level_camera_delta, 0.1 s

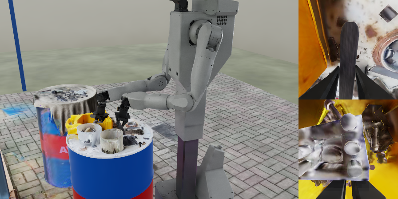R -358 877 1868, -14 99 -8, -91 -9 41, 8. L -207 872 1842, -24 97 10, 93 20 30, 35. Base. Camera 900, 0 34 94, 100 0 0

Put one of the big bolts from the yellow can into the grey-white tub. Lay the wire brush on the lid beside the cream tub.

R496500503500500501492 L500500500500500500465 B500500500
